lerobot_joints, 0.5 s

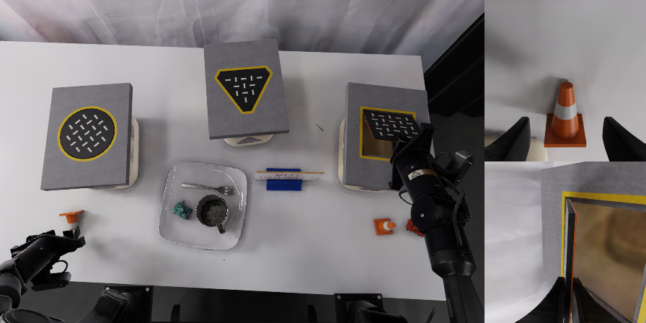R joints -14 79 -51 12 12 79, 401 -339 223, 83 -7 -56, -56 6 -83, 5. L joints 65 84 -26 -51 33 -80, 171 477 56, 47 9 -88, -17 99 1, 58. Camera 148 3 859, 29 2 -96, 4 -100 -1
{"right_j1.pos": -14.0, "right_j2.pos": 79.0, "right_j3.pos": -50.6, "right_j4.pos": 11.5, "right_j5.pos": 11.7, "right_j6.pos": 79.0, "right_grip.pos": 5, "left_j1.pos": 64.8, "left_j2.pos": 83.8, "left_j3.pos": -26.2, "left_j4.pos": -51.3, "left_j5.pos": 33.4, "left_j6.pos": -79.6, "left_grip.pos": 58}

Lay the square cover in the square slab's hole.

{"right_j1.pos": -13.9, "right_j2.pos": 80.4, "right_j3.pos": -50.4, "right_j4.pos": 12.4, "right_j5.pos": 8.9, "right_j6.pos": 77.9, "right_grip.pos": 0, "left_j1.pos": 64.8, "left_j2.pos": 83.8, "left_j3.pos": -26.2, "left_j4.pos": -51.3, "left_j5.pos": 33.4, "left_j6.pos": -79.6, "left_grip.pos": 57}
